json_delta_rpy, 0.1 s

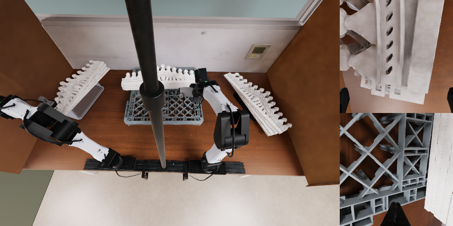R 397 -160 165, 48 16 -86, 86 8 50, 0. L 179 610 170, 28 13 -95, -11 -98 -16, 93. Camera -145 -47 863, 50 2 -86, 5 -100 0

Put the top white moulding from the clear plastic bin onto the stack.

{"left": {"position": {"x": -1.7, "y": -0.9, "z": -3.0}, "grip": 1.00}}
